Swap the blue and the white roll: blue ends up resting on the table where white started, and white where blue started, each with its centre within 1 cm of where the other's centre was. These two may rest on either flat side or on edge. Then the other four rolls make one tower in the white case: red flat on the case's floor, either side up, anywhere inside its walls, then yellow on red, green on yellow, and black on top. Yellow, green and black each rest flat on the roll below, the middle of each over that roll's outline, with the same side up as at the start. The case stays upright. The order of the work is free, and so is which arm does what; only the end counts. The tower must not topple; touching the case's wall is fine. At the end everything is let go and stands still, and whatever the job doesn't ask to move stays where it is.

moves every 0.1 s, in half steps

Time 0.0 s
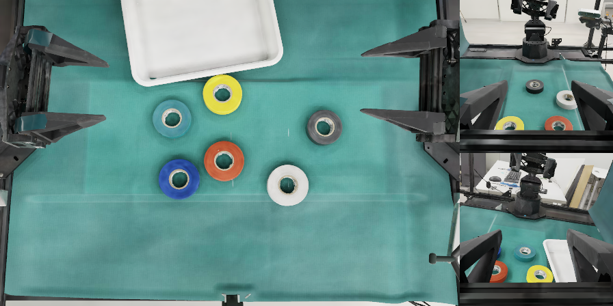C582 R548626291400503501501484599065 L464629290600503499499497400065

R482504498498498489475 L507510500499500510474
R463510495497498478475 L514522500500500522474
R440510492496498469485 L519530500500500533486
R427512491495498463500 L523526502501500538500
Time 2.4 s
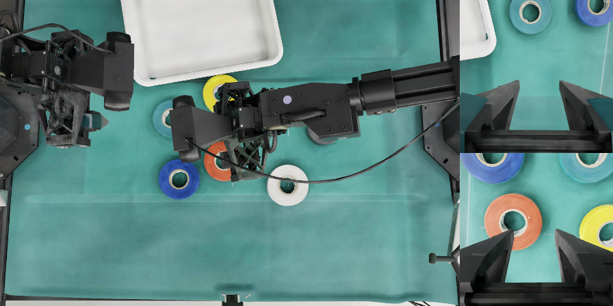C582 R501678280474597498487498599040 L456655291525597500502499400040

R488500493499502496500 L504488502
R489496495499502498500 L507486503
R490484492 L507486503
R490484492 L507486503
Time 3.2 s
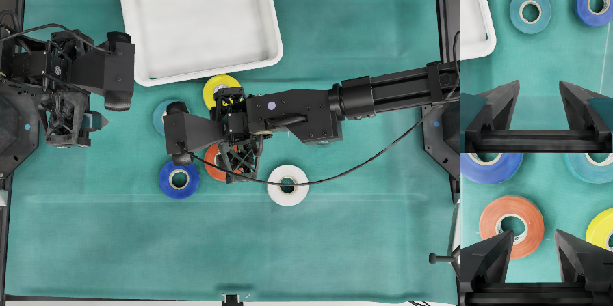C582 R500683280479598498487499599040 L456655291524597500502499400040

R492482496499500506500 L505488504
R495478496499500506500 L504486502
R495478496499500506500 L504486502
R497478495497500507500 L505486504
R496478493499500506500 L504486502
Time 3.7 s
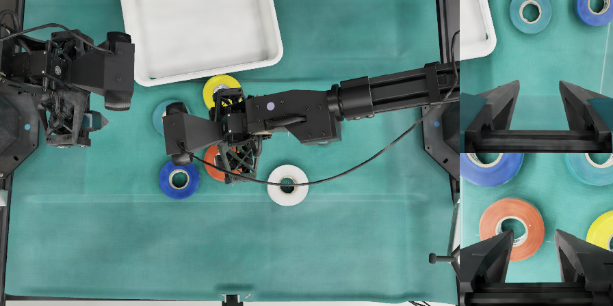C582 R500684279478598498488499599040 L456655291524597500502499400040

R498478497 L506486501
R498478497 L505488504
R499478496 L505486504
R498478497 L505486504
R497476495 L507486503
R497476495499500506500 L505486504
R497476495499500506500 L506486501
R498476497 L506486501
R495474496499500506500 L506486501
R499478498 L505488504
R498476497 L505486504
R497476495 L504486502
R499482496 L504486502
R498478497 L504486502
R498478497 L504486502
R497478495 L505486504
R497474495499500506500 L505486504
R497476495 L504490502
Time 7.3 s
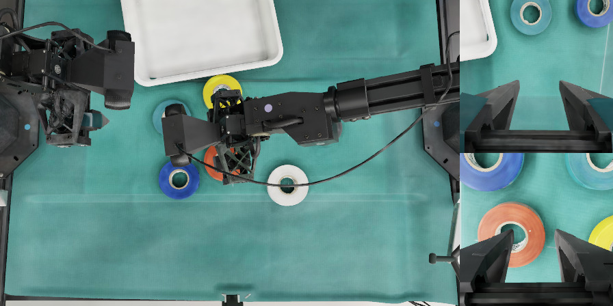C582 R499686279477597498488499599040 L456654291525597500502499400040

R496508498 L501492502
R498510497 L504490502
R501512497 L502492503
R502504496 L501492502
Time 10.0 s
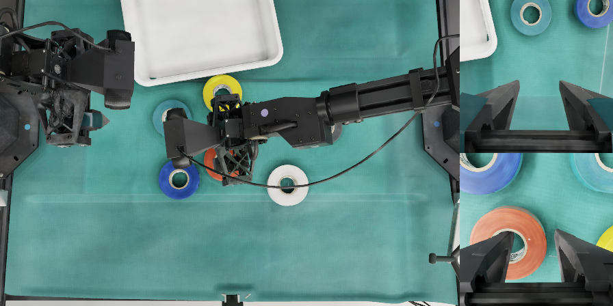C582 R499691279477597498488499599034 L457654291525597500502499400040

R499490496499500503470 L501492502
R499486498499500503482 L499494503
R499488496498500501487 L501492502
R500488493498500501487 L501494502
R501490497498502501487 L501492502
R501490497 L501494502
R499488496 L501494502
R495474496 L501494502
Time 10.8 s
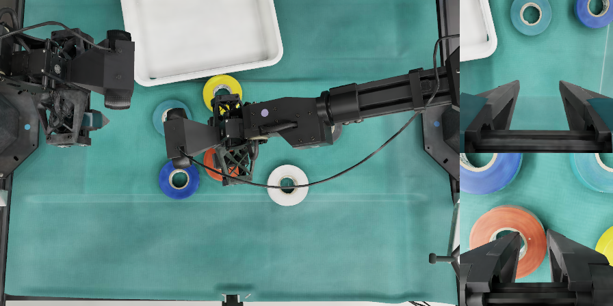C582 R499691279477597498488499599024 L457654291525597500502499400040

R489458495 L501494502
R488434496 L501494502
R485416495499500506490 L499494503
R488408496500500507490 L501492502
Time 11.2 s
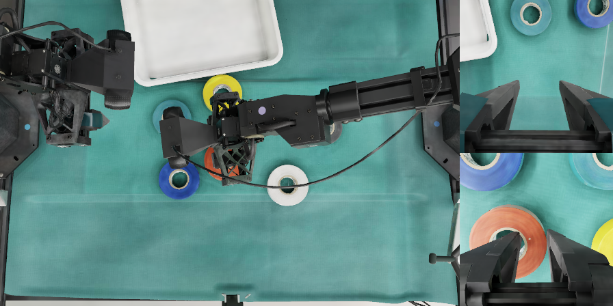C582 R499687279481598498488499599024 L457654291525597500502499400040

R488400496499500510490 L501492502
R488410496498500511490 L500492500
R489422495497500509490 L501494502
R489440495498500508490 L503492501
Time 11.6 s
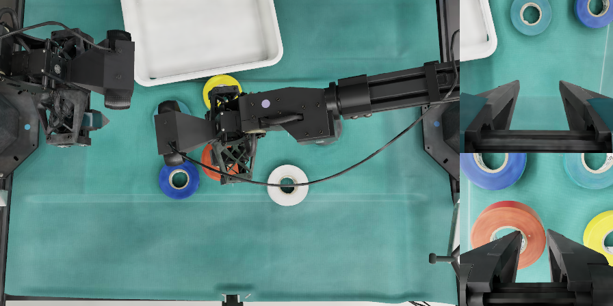C582 R499679279480598498488499599018 L457654291525597500502499400040

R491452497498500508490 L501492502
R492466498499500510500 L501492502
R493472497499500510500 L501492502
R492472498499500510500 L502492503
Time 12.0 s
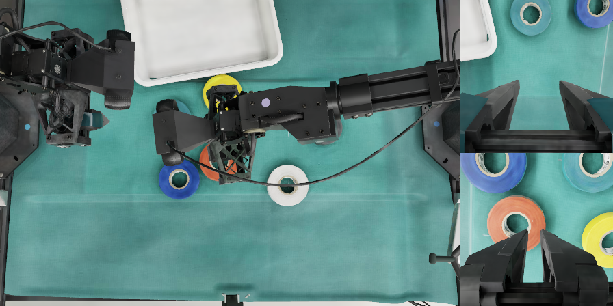C582 R498678279479598498488499599011 L457654291525597500502499400040

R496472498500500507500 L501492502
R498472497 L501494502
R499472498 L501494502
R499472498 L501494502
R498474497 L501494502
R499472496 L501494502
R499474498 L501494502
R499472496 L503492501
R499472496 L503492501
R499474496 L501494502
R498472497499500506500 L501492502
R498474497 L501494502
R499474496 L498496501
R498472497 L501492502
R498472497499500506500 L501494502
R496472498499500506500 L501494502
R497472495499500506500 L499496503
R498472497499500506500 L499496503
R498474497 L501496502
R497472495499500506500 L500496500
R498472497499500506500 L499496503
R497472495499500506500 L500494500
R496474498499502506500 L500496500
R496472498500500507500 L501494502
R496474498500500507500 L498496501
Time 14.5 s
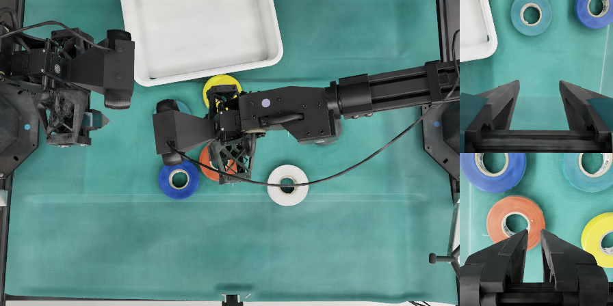C582 R498678279479598498487499599011 L457654292525597500502500400040

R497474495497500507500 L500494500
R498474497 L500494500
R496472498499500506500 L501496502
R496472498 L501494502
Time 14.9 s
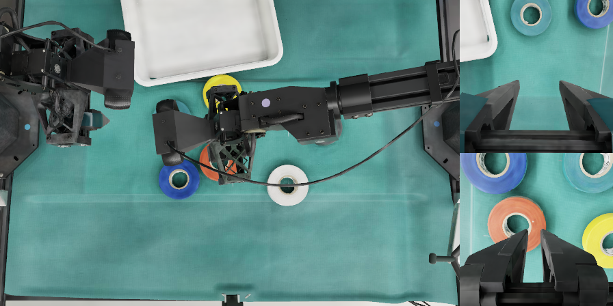C582 R498678279479598498488499599011 L457654292525597500502500400040

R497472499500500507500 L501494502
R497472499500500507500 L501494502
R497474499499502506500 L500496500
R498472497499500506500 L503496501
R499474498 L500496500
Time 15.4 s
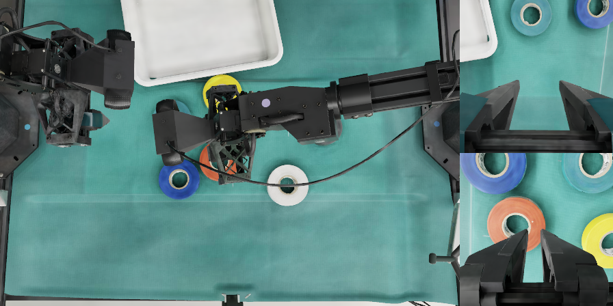C582 R498678279478598498488499599011 L457654292525597500502500400040

R497484502499502506529 L501494502
R499492503499502506529 L501494502
R498498504499500506517 L499496503
R499496506 L500494500
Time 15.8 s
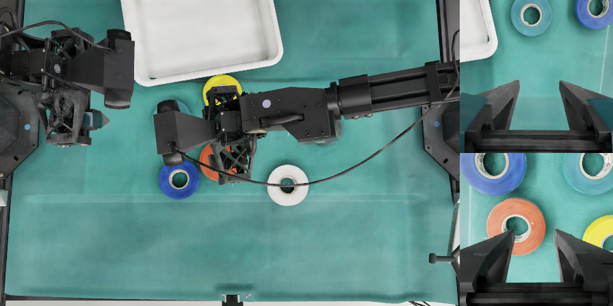C582 R497679279477597498488499599039 L457654292525597500502500400040

R501500504 L498496501
R501502502 L500496500
R502506506
R499506506 L500496500
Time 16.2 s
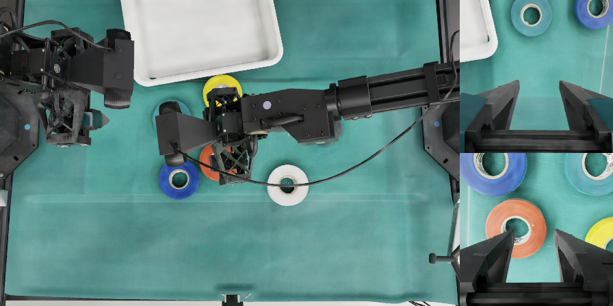C582 R497681279476597498487499599039 L457654292525597500502500400040

R499500506
R501498504
R502494503
R501490504
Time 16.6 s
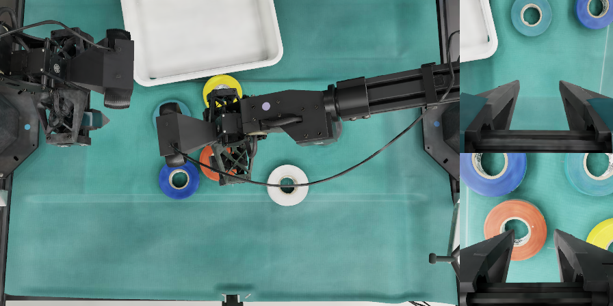C582 R497682279477597498487499599039 L457653292526597500503500400040

R501492504
R499490506
R499490506
R501490504
R501490504
R501492509
R500490507
R499490506
R500492507
R496506508
R495520511
R494524509
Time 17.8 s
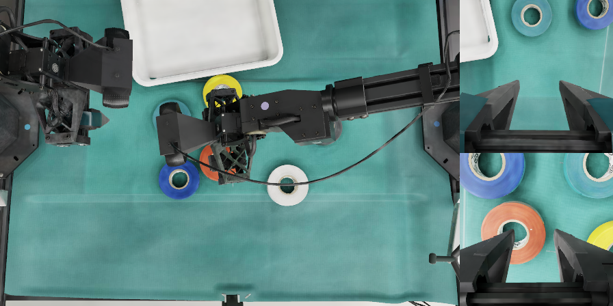C582 R497684279476597497487500599039 L457653292526597500503500400040

R497524507
R499520503
R499518503
R501514504
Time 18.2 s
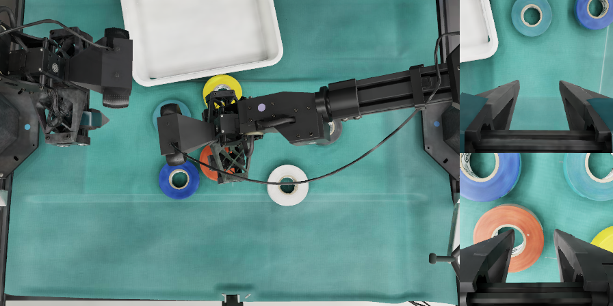C582 R497688280476597497487500599039 L457653292526597500503500400040

R498510501
R499512503
R501512504
R501514502
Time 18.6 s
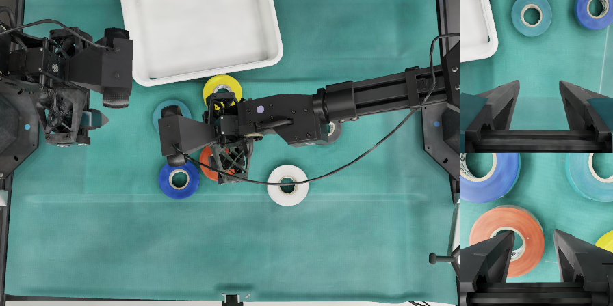C582 R497690280476597497487500599039 L457653292526597500503500400040

R501510502
R499504503
hold
R499496503
R499498503
R499498503
R498496501
R499498503
R501498502
R501498504
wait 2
R499494503
R498496501
R499496503
R501498504
R498496501
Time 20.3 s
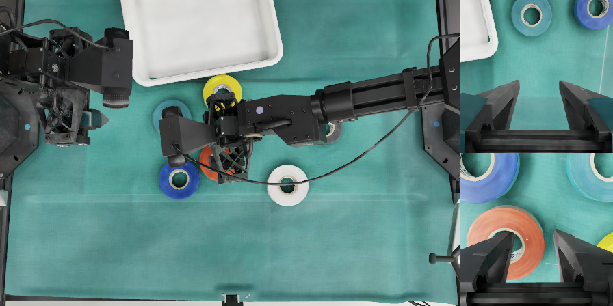C582 R497691280476597497487500599039 L457653292526597500503500400040

R501496502500502500472
R501496502500502500472
R499496503500502500483
R501500502500502500487
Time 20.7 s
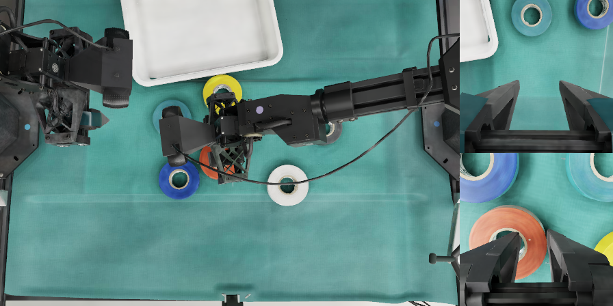C582 R497691280476597497487500599024 L457653292526597500503500400040

R498494501500502500487
R498496501501502502487
hold
hold
R496482498
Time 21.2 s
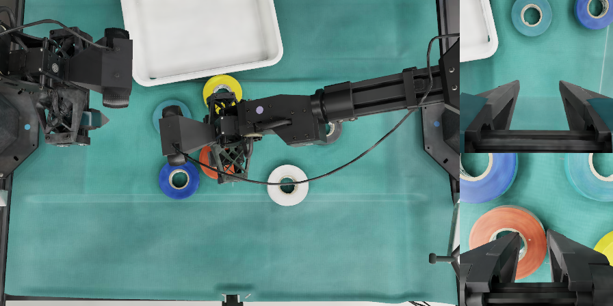C582 R497691280476597498488499599024 L457653292526597500503500400040

R490466499
R489444498
R488424500
R486410497499500506490
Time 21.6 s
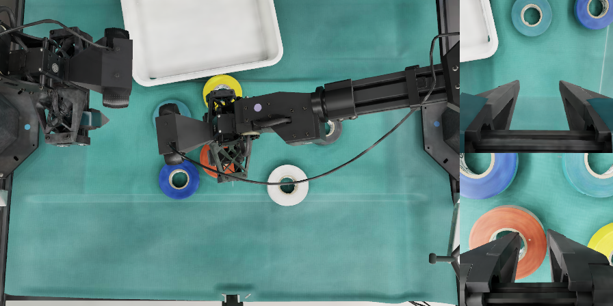C582 R497687280479598498488499599024 L457653292526597500503500400040

R486404497498500508490
R488420496498500508490
R491432497500500507490
R489450498500500507490
